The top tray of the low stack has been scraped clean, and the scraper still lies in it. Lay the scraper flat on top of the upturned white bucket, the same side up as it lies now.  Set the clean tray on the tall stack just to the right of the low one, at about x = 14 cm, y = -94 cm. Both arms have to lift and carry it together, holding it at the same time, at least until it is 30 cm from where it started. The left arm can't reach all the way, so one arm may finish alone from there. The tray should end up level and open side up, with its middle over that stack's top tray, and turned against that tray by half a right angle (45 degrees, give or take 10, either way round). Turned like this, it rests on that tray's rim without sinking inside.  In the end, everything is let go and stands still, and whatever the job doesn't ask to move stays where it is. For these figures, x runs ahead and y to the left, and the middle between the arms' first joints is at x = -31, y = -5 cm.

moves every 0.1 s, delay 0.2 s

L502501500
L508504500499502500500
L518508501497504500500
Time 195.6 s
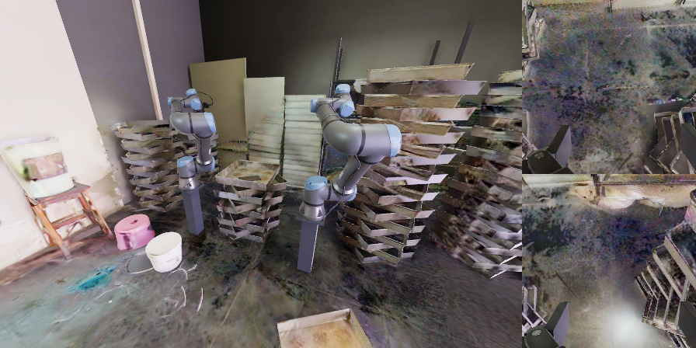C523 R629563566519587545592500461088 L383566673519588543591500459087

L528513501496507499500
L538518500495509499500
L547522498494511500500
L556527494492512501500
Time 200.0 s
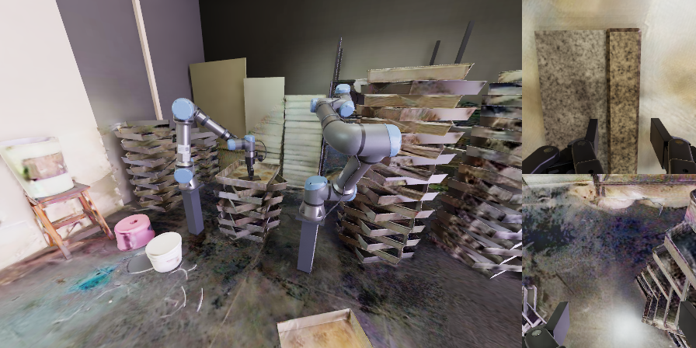C523 R629563566519587545592500461088 L481650577500600500526500403045

L499503500
L499503500
L500502500
L500503500
L500503500
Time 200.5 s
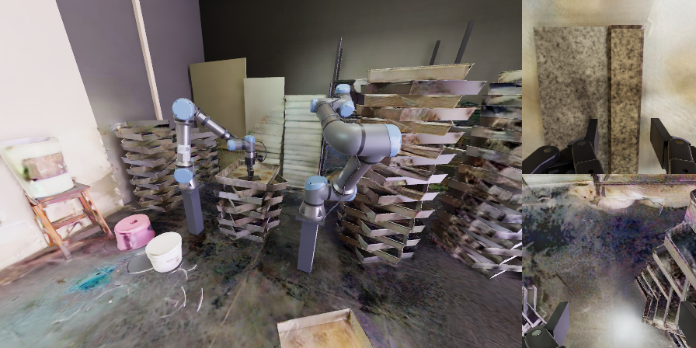C523 R629563566519587545592500461088 L481651577500600500527500404045

L499503500
L499503500
L499504500
L500504500
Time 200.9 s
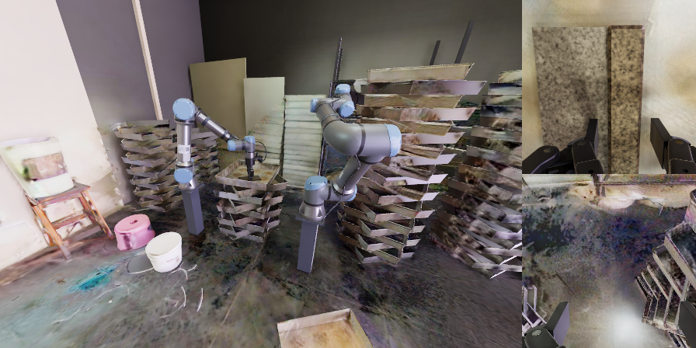C523 R629563566519587545592500461088 L481651577500600500527500404045

L500504500
L500503500
L500500500
hold
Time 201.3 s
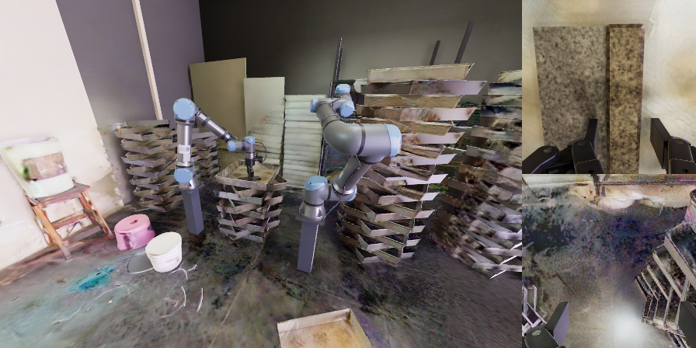C523 R629563566519587545592500461088 L481652577500600500527500404045

L500499500
hold
L501499500500500499460
L500500500500500499460
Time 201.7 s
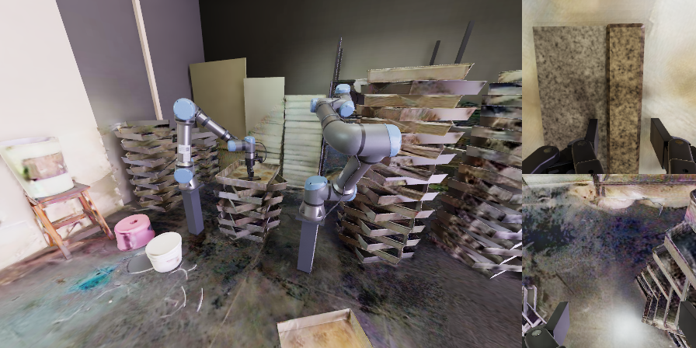C523 R629563566519587545592500461088 L481652577500600500527500404045

L500500500500500500460
L498500500500500501472
L499500499500500500472
L499500499500500500472
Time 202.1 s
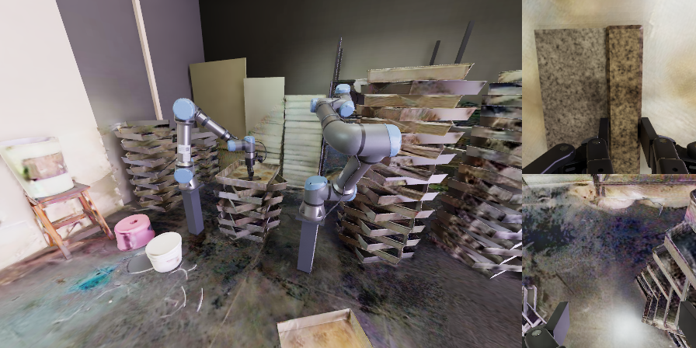C523 R629563566519587545592500461088 L482651577500600500527500404028

hold
hold
hold
hold
